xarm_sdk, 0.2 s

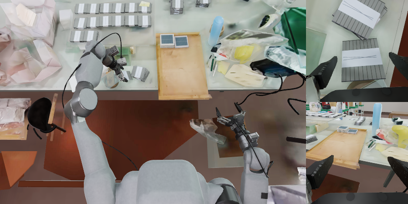R 425 -331 166, 93 25 -29, 26 -96 2, 100. L 669 220 25, 0 -36 -93, -94 -33 13, 94. Camera 64 29 1182, 35 1 -94, 1 -100 -1
right.set_servo_cartesian([425.1, -331.3, 165.7, 176.4, -73.4, 18.7])
right.set_gripper_position(850)
left.set_servo_cartesian([668.9, 220.1, 25.1, 172.2, -19.5, -68.2])
left.set_gripper_position(798)

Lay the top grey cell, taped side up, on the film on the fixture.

left.set_servo_cartesian([669.7, 224.7, 26.3, 172.4, -19.3, -68.0])
left.set_gripper_position(802)
